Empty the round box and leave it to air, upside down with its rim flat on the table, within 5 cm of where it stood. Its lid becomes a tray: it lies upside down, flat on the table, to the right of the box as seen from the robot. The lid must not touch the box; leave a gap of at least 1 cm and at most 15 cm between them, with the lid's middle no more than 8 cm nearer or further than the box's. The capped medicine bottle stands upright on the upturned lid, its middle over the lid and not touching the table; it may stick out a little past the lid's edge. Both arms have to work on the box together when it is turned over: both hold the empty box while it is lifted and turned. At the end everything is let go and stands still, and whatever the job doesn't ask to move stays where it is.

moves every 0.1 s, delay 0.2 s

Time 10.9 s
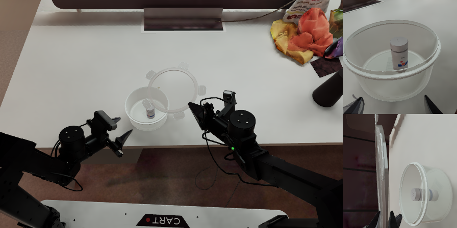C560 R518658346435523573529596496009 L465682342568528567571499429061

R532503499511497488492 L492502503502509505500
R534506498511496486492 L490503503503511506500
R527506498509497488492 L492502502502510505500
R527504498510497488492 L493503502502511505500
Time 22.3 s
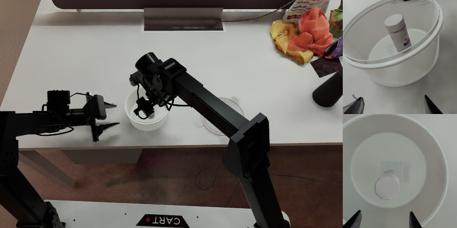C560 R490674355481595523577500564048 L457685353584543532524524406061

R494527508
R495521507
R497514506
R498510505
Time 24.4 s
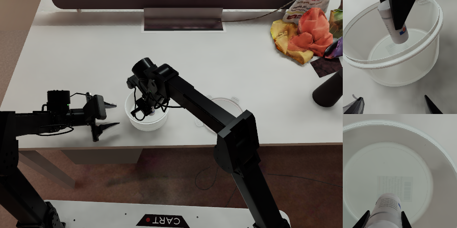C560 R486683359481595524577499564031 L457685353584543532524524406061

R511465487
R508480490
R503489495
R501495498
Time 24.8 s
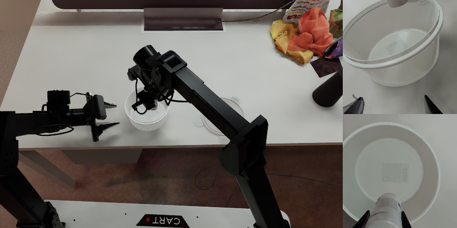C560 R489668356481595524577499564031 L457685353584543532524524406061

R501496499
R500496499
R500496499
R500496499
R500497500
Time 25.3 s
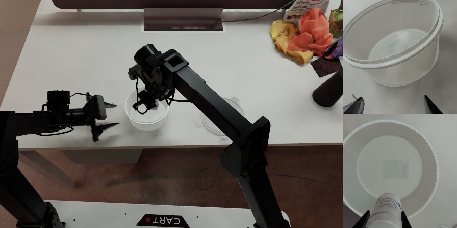C560 R490666355481595523577499564031 L457685353584543532524524406061

R500497500
hold
hold
hold
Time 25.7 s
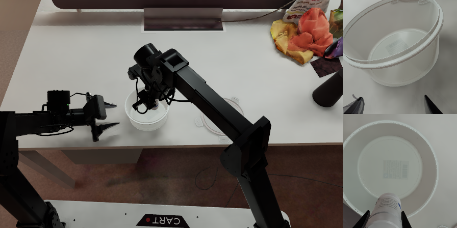C560 R490665354481595524577499564031 L457685353584543532524524406061

hold
R512500501500503500490
R525499502500506500490
R535498505501509501490
R539498507501510501490
R535499506501509501490
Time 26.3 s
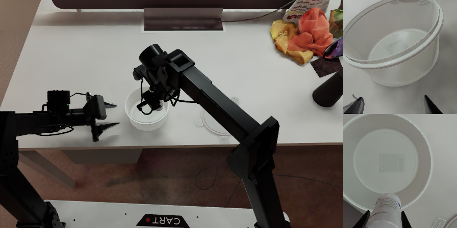C560 R495665354482595524579499561031 L457685353584543532524524406061

R534500505500508501490
R536501505500509500490
R534501504500508500490
R535503505500508501490
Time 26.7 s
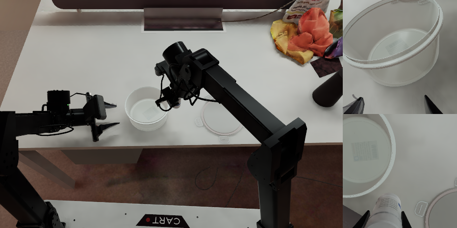C560 R510663355485595527586499551031 L457685353584543532524524406061

R536505504500509501490
R534506504500508501490
R533509504500508501490
R533513504500508501490
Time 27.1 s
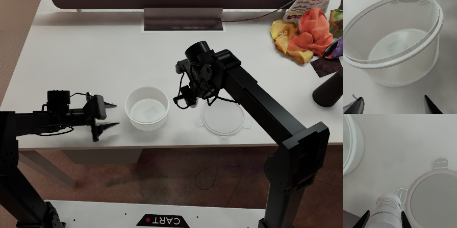C560 R524664356488595528591499541031 L457685353584543532524524406061

R531514504500507501490
R531516504500507501490
R531518504500507501490
R530519504500507501490
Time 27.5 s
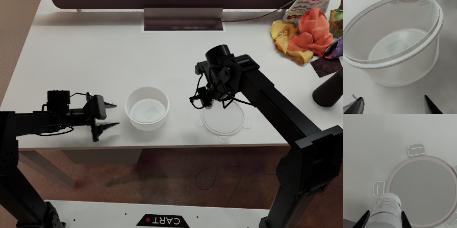C560 R537668357492595529595499531031 L457685353584543532524524406061

R525522504501506501490
R520523504501504501490
R516522504500503501490
R512517504500502502490
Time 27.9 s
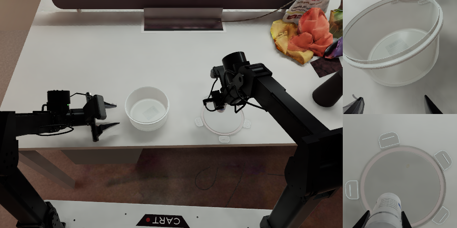C560 R549675357495595530598499522031 L457685353584543532524524406061

R506518502
R501519501
R498518501
R498515501
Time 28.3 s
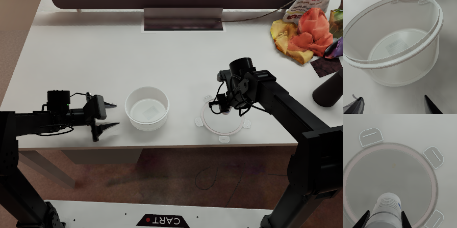C560 R553680358495595531598499519031 L457685353584543532524524406061

R499514500
R499513500
R499513500
R498512500
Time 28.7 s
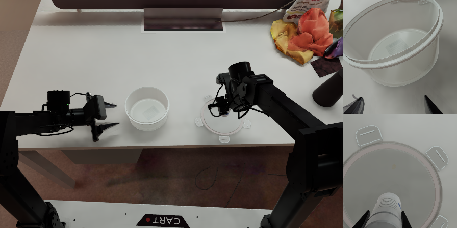C560 R553684358495595531598499519031 L457685353584543532524524406061

R499511499
R499510499
R499508499499500500530
R499506499499500500530
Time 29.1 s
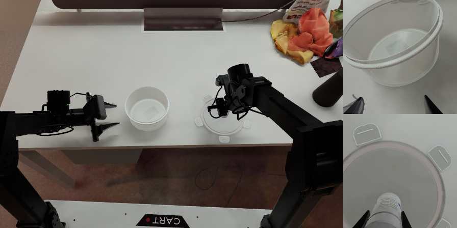C560 R553686358495595531598499519031 L457685353584543532524524406061

R499506499499500501521
R499506499
R498506499
R499505499
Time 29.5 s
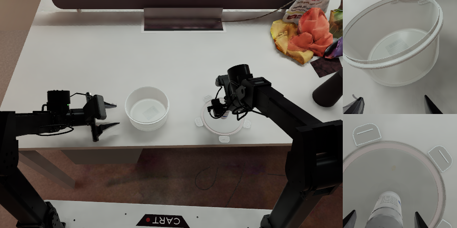C560 R553686358495595532598499519059 L457685353584543532524524406061

R500503499
hold
hold
hold
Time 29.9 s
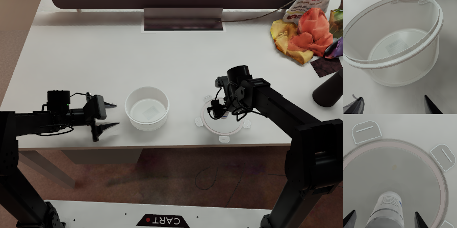C560 R553687358495595531598499519059 L457685353584543532524524406061

hold
R500484497
R500468495500499500500
R492462495505492502500
R485468497509486505500
R479481497509482506500
R478487500510481506500
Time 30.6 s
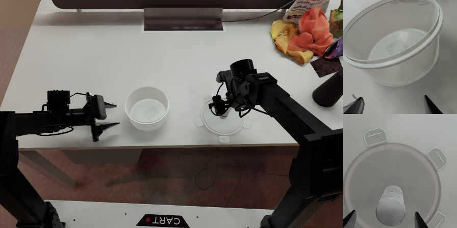C560 R552678357491594534597500524059 L457685353584543532524524406061

R477487502512481506500
R477486502513481507500
R476486503513481507500
R476486503513481507500
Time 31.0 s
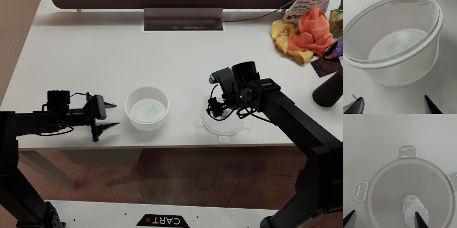C560 R545675356478589539591504542059 L457685353584543532524524406061

R476486502513481507500
R476486501513480507500
R476488501513480507500
R476491501513480507500
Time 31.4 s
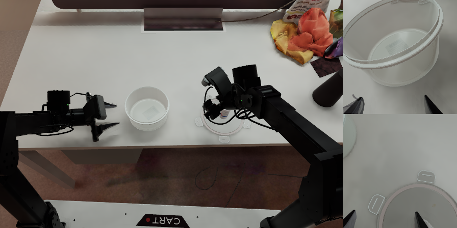C560 R536671357459579545576503564059 L457685353584543532524524406061

R477495501513481507500
R477499501512481507500
R477505500512480507500
R477508500512480508500
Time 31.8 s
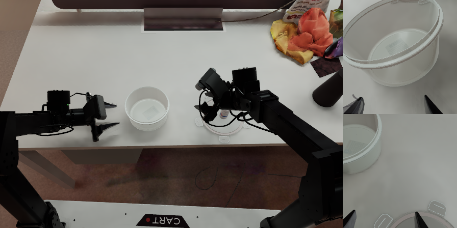C560 R528670358442569544559498580059 L457685353584543532524524406061

R478513499513480508500
R478515499513480507500
R480516499512482507500
R482513499511484506500
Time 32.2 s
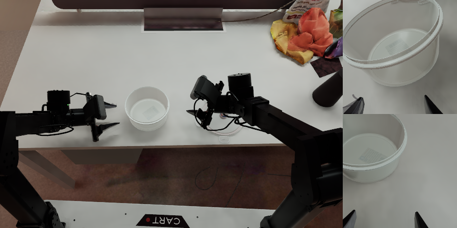C560 R521674357429559538542493591059 L457685353584543532524524406061

R485511499509487506500
R490504499507491504500
R493502499505493503500
R493503499505493503500
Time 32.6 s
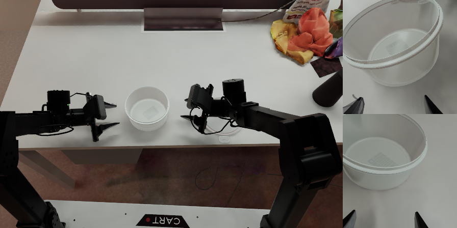C560 R515682357418550529524483596059 L457685353584543532524524406061

R492505499504493503500
R492503499504493503500
R493501500504494503500
R493501500504494503500
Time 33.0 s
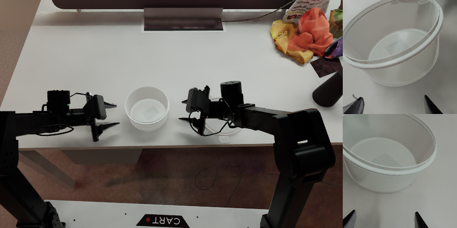C560 R513685357415547525518480596059 L457685353584543532524524406061

R493502500504494503500
R495500499503495503500
R497498499502497502500
R498496500
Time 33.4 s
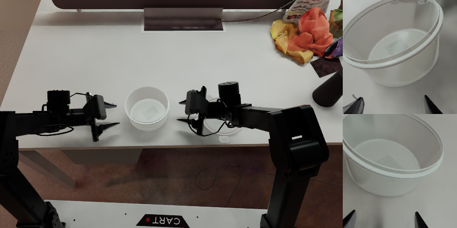C560 R511687357413544522512477596059 L457685353584543532524524406061

R498496500
R498496500
R498497500
R499497500
hold
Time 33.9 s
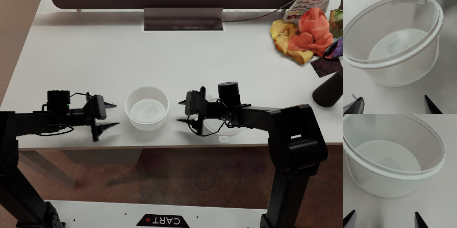C560 R511686357412543521511476596059 L457685353584543532524524406061

hold
hold
hold
R492503501 L507504503
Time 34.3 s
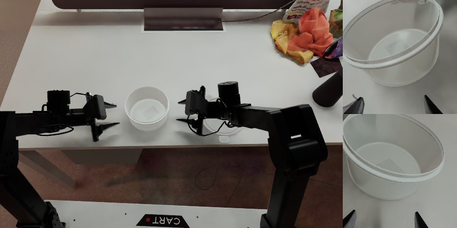C560 R511686357412543521511475596059 L457685353584543532524524406061

R485505502 L514507506
R488505502 L511506506
R491505504 L509505507500500500500
R491505505500503500500 L509505507
R490506505 L510505507
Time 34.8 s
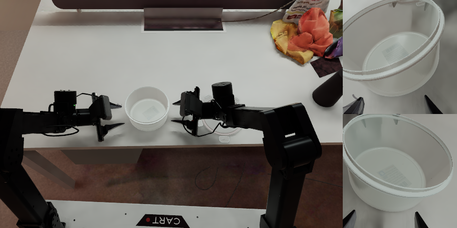C560 R506687357411542519509475596059 L461687354585542531523523405061

R491505504 L509504506
R495505504 L505503506
R495503504 L505503506
R495504504 L505503506
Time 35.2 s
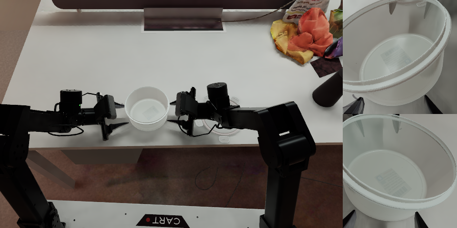C560 R502688357411541519510475596059 L464689355586542530522523405061

R495504504 L504502505
R495503503 L505501504
R493501501 L507500502
R494500500 L506500501
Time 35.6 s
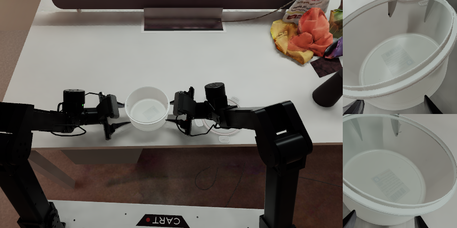C560 R501689359412542521511475596059 L466690356585542531523523405061

R495500498 L505499500
R495500498 L505499499
R495500498 L505499498
R495500498 L505499498
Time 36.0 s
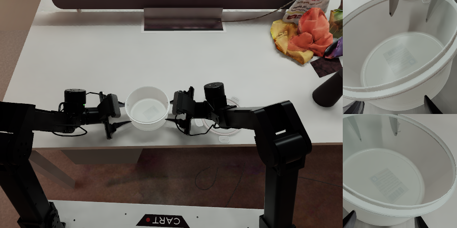C560 R501690359412542522512475596059 L466690357584543532524523406061

R495500498 L505498498
R495499497 L505498498
R495499498 L505498498
R496495497499499501500 L505494498498502498500
R496490497497498501500 L505489497497502498500
R496484496492498503500 L505483496493502496500
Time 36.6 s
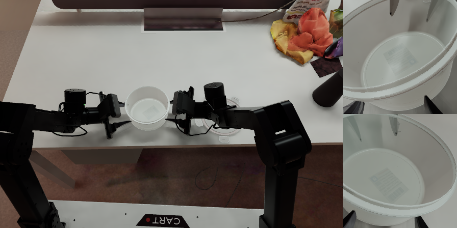C560 R501690359412542522513475596059 L466690358584543532525523406061

R496478495489497504500 L505477496490503494500
R496472494485497506500 L505474495486503491500
R495470493481496507500 L505471494482503489500
R495474492479497508500 L505474493480503488500
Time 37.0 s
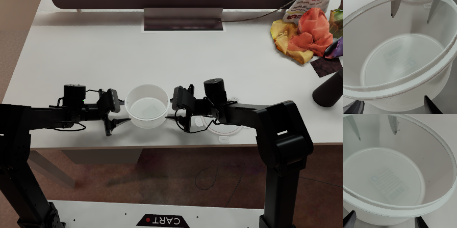C560 R501687360412544520514483598059 L466687358584545530525516405061

R496479491479497508500 L506476492480503488500
R496482490478497508500 L506480492480502487500
R496483491478498508500 L505482493480502487500
R496485491478498508500 L505482493480501487500
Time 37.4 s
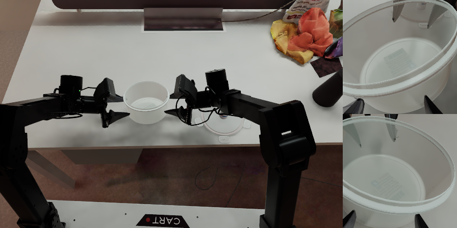C560 R500679360409541510514509599059 L466680358588542520527489404061

R496486491478499508500 L505481494480501488500
R496486491478499508500 L505483495480500488500
R495486492478500508500 L504484495480499488500
R495486493478500508500 L504485496480499488500
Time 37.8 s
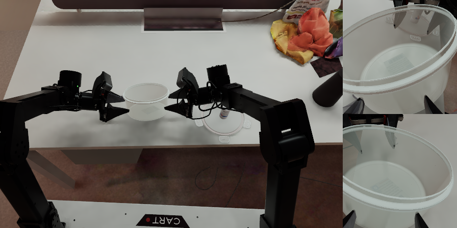C560 R500675359407536503515531594059 L466676357592537513527466410061

R495487493478500508500 L504485497480499488500
R496487493479501509500 L504486497480498488500
R495487493479501509500 L504486497480497488500
R495488494479502508500 L504487498481497489500
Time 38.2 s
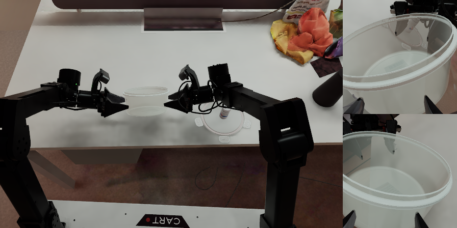C560 R500673359405530499518559579059 L467673357595530509526440424061

R495489494479502507500 L504489498481497489500
R496491493479502507500 L504490498481497490500
R496491493480502507500 L504491499481497490500
R496489494480502506500 L503490499481496491500
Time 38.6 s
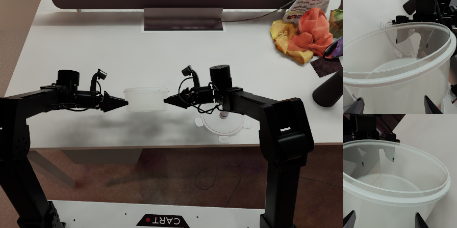C560 R500672359403523500519578560060 L467672358597524510525421444061

R495489494481503505500 L503490499481496491500
R495489494481504505500 L503489499481496492500
R495489495481504504500 L502489500482496493500
R495489496482505503500 L502490500482495495500
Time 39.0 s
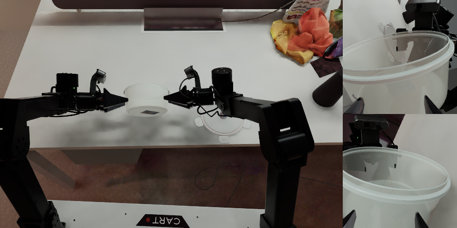C560 R500671359402518503518592536060 L467672358597519513522408467061

R495491496481506502500 L502491500481495495500
R495493497481507501500 L502493501481494497500
R495494498481508501500 L502494501481494497500
R495494498481508500500 L502495501481494498500
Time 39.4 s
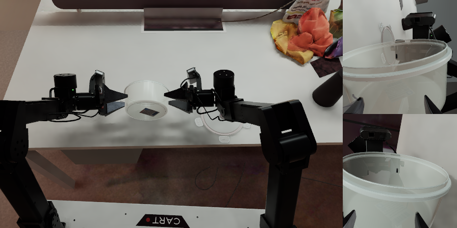C560 R500670359402517508518598511060 L467671359597517516518402493061

R495495499481508500500 L503496501481494499500
R496495499481508499500 L503496501481494500500
R496496499481508498500 L504496500480494500500
R496496498481508497500 L504496500480494500500
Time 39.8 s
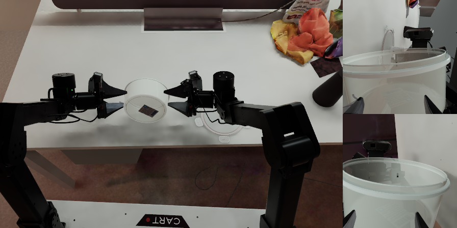C560 R500669359403520515517597484060 L466670360595521521517403518061

R496497498481509497500 L504496501481495501500
R496498499480509497500 L504497501481495502500
R496498499480508497500 L504497500480495502500
R497499499480508496500 L504499499479496502500
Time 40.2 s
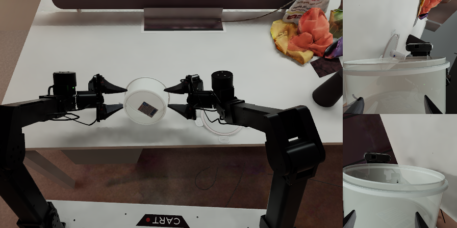C560 R500669360406528521517589459060 L466671361593529524516411543061

R497499499481508495500 L504499498480496503500
R497500499481507495500 L504502498480496504500
R497501499481507495500 L505504498479496504500
R497502499481507495500 L504506498478497505500
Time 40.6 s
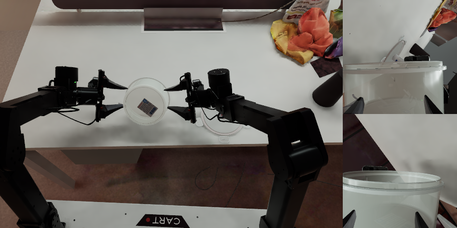C560 R500671360411539522516575436060 L466672362589540523517425564061

R497504499481507494500 L504507497478497505500
R497506499480506493500 L504508497478498506500
R497509498479506493500 L505508497478498506500
R498513497479505493500 L505511496478498506500
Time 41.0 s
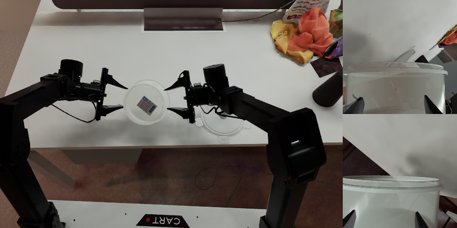C560 R499672360415549521515559421060 L465674363584551518518441579061

R498516497479505493500 L505513495478498506500
R498517497479504493500 L505515495478499507500
R497517497479504493500 L504515495478500507500
R497516497481503493500 L504514495480500506500
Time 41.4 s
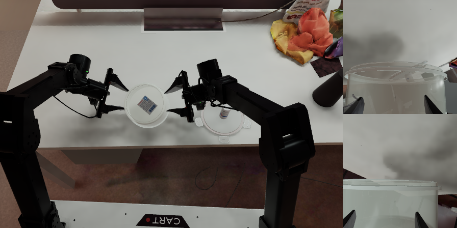C560 R500677361422561513513535407060 L466679364577563507520465591061

R498514496484502494500 L504512494482500505500
R498508495490501497500 L505505494488500503500
R498506495492500499500 L504504495491500502500
R497505496494500499500 L503505497493500502500
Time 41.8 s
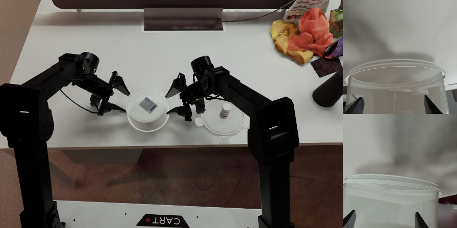C560 R500684361429571501510511401060 L466686364570571491522490597061

R496505496494499499500 L503506497494500501500
R496503495495499500500 L502505497495500501500
R496504495496499501500 L502505497496500501500
R496506495496499501500 L503506497496501501500
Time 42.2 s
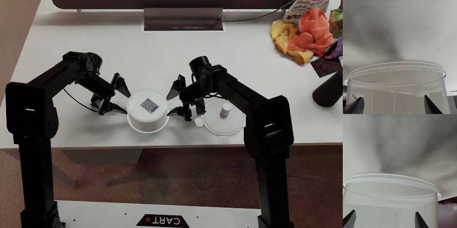C560 R500687361432573497509504400060 L466688364568572487522497597061

R496506495496499501500 L503506497497501501500
R496504495497499501500 L503504497
R496502495 L503501497
R496501496 L503500497
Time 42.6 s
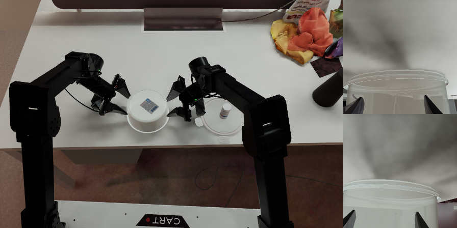C560 R500688361432573496509502400060 L466690364567573485523500597061

R496500496 L503500497
R496500496 L503500497
R496500496 L503500497
R496500496 L503500497
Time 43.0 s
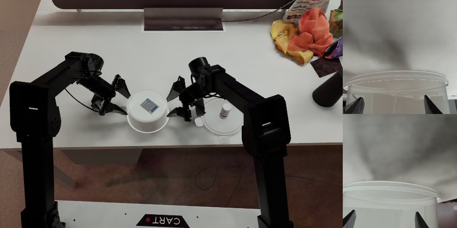C560 R500689361432573495508501400060 L466691364567573484523500597061

R496500496 L503500497
R500500495 L499500498
R503500495 L496500498
R507498495 L492498498
R511494496 L488496500
R514485496500500500520 L485486500499499500519
R515478496500501499520 L484480498499499500519
R514464492500501499520 L484465491499499501520
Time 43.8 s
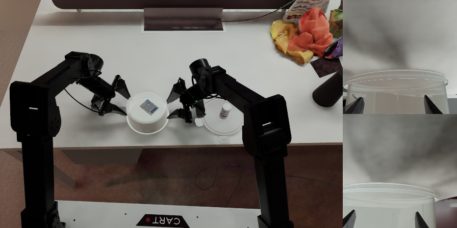C560 R500689359431572493510500401064 L465690363567572483524500597065

R513455487500501499510 L486452486500499501510
R510466490500501499505 L489463490500499501505
R508485497 L491484495
R508500500 L492499498
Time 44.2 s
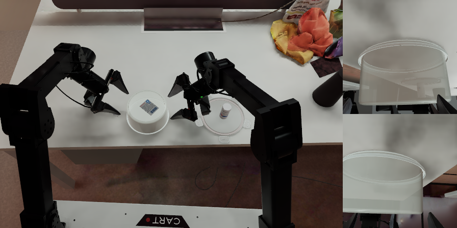C560 R503678356430571492510500401087 L463680361568572483524501597087

R508502501 L492500499
R508502501 L492500499
R508502501 L494500499
R506502501 L496501499
